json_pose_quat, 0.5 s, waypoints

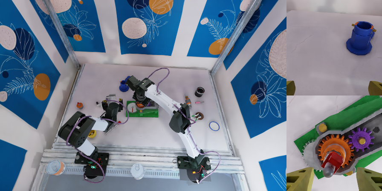R 349 28 145, 28 0 -96, -48 -87 -14, 47. L 367 226 92, 93 15 -34, 16 -99 -1, 81. Camera -165 18 991, 55 0 -84, 4 -100 3
{"right": {"position": [0.349, 0.028, 0.145], "rotation": [0.037, -0.957, 0.255, -0.135], "gripper": 0.047}, "left": {"position": [0.367, 0.226, 0.092], "rotation": [0.049, -0.816, -0.063, -0.572], "gripper": 0.081}}

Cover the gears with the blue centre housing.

{"right": {"position": [0.337, 0.030, 0.189], "rotation": [0.062, -0.953, 0.256, -0.150]}, "left": {"position": [0.412, 0.206, 0.075], "rotation": [-0.003, -0.860, 0.047, -0.509]}}
